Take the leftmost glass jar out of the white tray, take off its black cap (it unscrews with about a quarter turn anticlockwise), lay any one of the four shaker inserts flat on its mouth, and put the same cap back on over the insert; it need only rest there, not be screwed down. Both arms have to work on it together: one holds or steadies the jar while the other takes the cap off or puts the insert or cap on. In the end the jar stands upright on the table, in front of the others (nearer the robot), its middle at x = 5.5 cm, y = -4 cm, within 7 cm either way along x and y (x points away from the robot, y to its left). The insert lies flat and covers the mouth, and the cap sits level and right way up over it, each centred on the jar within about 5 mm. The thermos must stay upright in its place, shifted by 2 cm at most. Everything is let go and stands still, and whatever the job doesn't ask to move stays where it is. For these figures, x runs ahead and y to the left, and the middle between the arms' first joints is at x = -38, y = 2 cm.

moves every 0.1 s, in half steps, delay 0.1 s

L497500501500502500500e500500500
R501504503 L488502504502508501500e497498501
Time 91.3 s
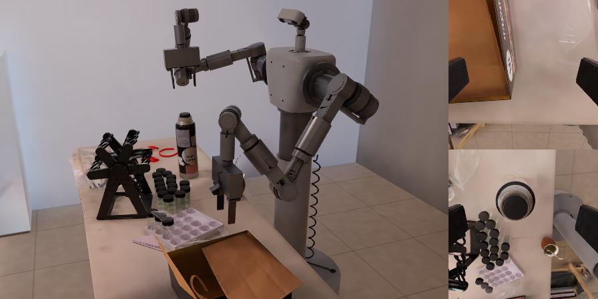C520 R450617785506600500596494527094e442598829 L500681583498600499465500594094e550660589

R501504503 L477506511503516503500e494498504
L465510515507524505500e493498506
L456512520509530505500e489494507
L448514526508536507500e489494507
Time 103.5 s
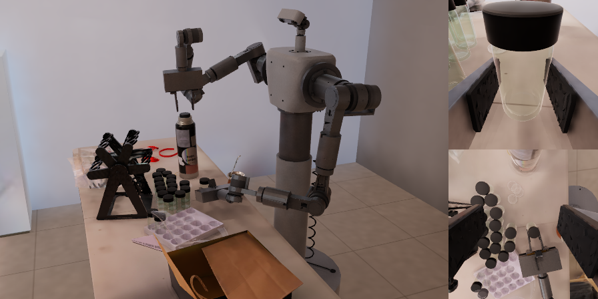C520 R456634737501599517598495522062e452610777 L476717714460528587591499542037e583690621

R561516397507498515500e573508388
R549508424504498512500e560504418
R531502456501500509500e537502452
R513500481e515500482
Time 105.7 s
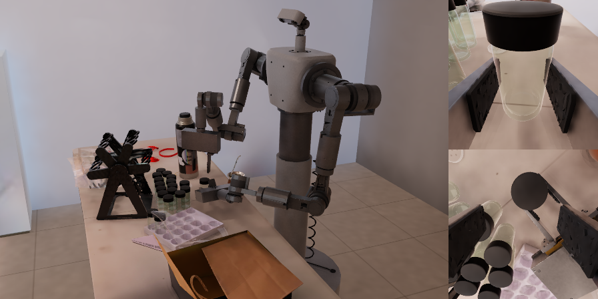C520 R474698712499600500593501463062e497666764 L476717714460528587591499542037e583690621

R511532510500512500500e531524509
R505514504e511508504
hold
hold
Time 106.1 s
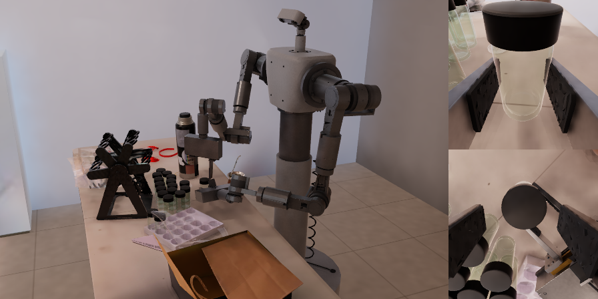C520 R476702713499600500591500458062e503671766 L476717714460528587591499542037e583690621

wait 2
R502514501e512506502
R503540503e535520504
R506546507e542522507
R507526505e522512504
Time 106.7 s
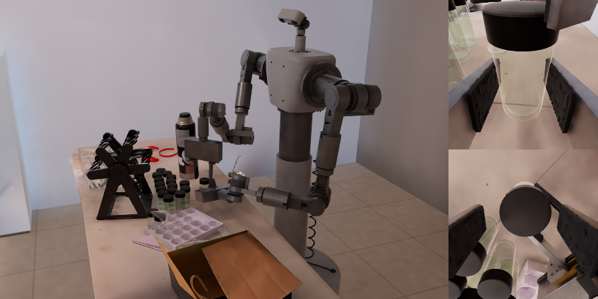C520 R476708714499600500591501458062e506673767 L476717714460528587591499542037e583690621

R502506501
hold
hold
hold
R502500501500500500474
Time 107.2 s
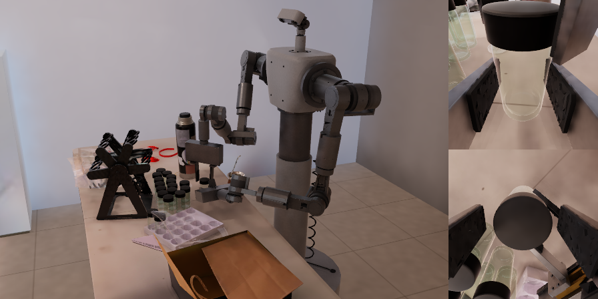C520 R477709714499600500591501457062e508674767 L476717714460528587591499542037e583690621

R500500500500500500474
R500500500500500500490
R500500500500500500491
R500500500500500500491
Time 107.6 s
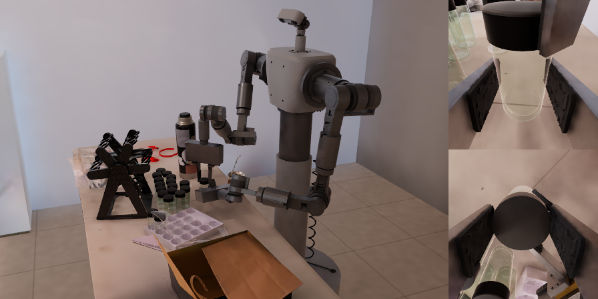C520 R477709714500600500591500458045e508674767 L476717714460528587591499542036e583690621

R500500500500500500492
hold
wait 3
R501500498500498500490e500500500
R500500500500492500490e500500500
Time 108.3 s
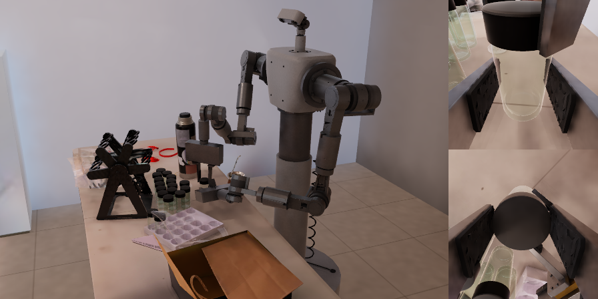C520 R477709714500600500591500458045e508674767 L476717714460528587591499542036e583690621

R500500500500486500490e500500500
R500500500500482500490e500500500
R500500500500476500490e500500500
R500500500500470500490e500500500
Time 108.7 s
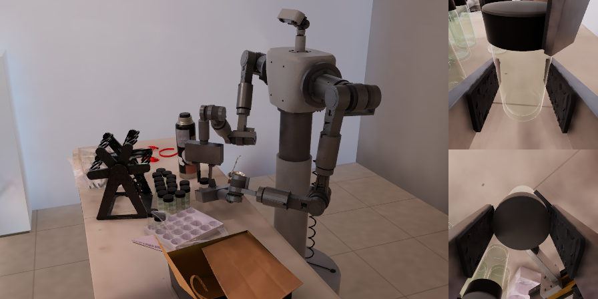C520 R477709714500600500596500471045e508674767 L476717714460528587591499542036e583690621

R500500500500466500490e500500500
R501500498500462500490e500500500
R499500497500458500490e500500500
R498500499500456500490e500500500
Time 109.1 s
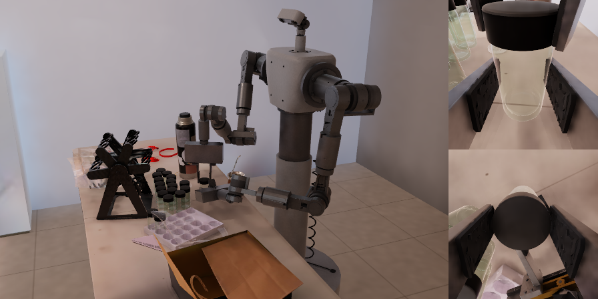C520 R476709714499600500600501496045e508674767 L476717714460528587591499542036e583690621

R500500500500454500490e500500500
R500500500500452500490e500500500
R500500500500452500490e500500500
R500500500500450500490e500500500
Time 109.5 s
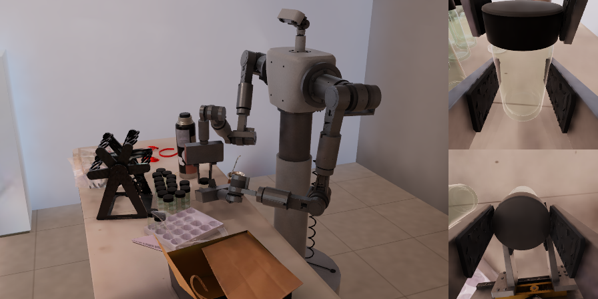C520 R476709714500600500594500535045e508674767 L476717714460528587591499542036e583690621

R501500498500450500490e498500499
R499500497500452500490e498500499
R498500499500452500490e500500500
R500500500500452500490e500500500
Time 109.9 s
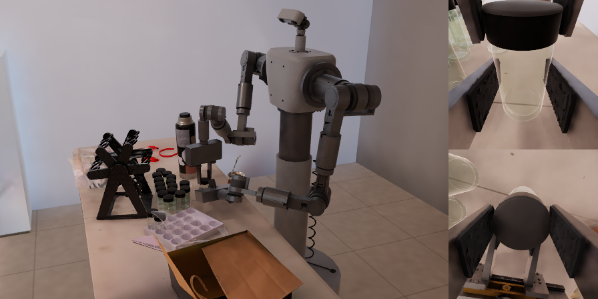C520 R476709713500600500574500568045e508674767 L476717713460528587591499542036e583690621

R500500500500454500490e500500500
R498500499500458500490e500500500
R498500499500462500490e500500500
R501500498500466500490e500500500
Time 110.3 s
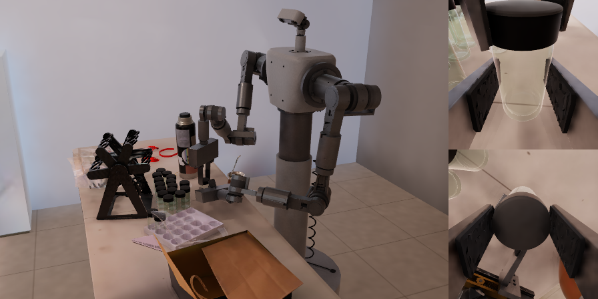C520 R476709713500600500548500588045e508674767 L476717714460528587591499542036e583690621

R501500498500470500490e500500500
R500500500500472500490e500500500
R500500500500478500490e500500500
R500500500500486500490e500500500
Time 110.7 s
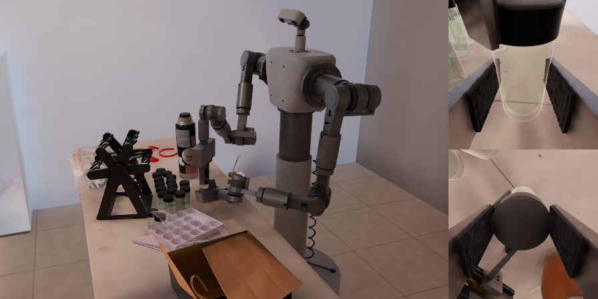C520 R476709713500600499530501595045e508674767 L476718713460529587591499542036e583690621

R500500500500490500490e500500500
Re500500500
hold
hold
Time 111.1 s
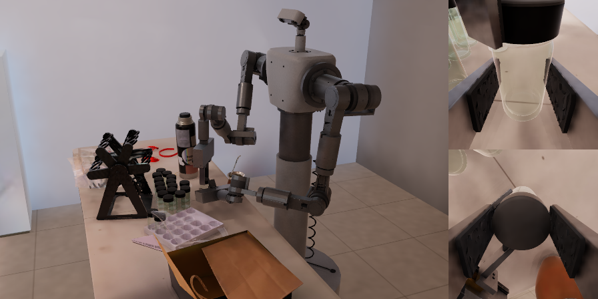C520 R476709713500600499526501597045e508673767 L476718713460529587591499542036e583690621

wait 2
R498490499497506501490e500500500
R498462499488520504490e502500501
R499430504479534505490e502502501
R498414512475542506490e500500500
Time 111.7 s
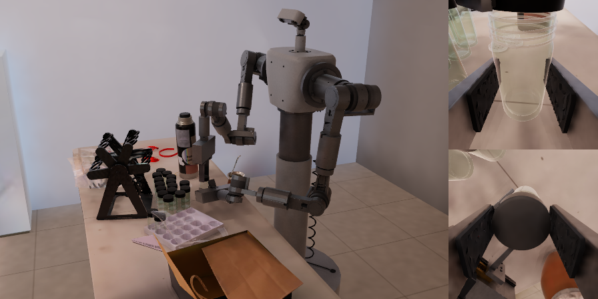C520 R475701713497600491539509592044e508674767 L476718713460529587591499542036e583690621

R499416519473544503490e500500500
R503430520477538500490e500500500
R503456514485524499490e500500500
R501484504494508500490e500500500
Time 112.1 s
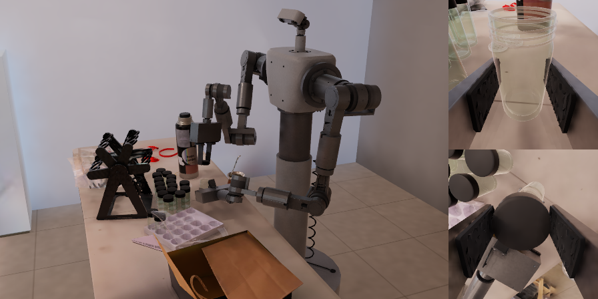C520 R476686717492597477561523575045e508674767 L476718713460529587591499542036e583690621

hold
hold
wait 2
R497516508501514496490e511508504
R490562528503546486490e540526519
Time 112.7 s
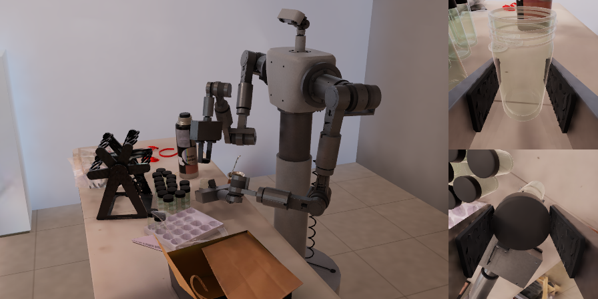C520 R476686717492597477563523574044e510675768 L476718713460529587591499542036e583690621

R487618559506582477490e577544535
R495658594516602474490e602552546
R511668621523602477490e609546546
R525646624525586484490e599534543
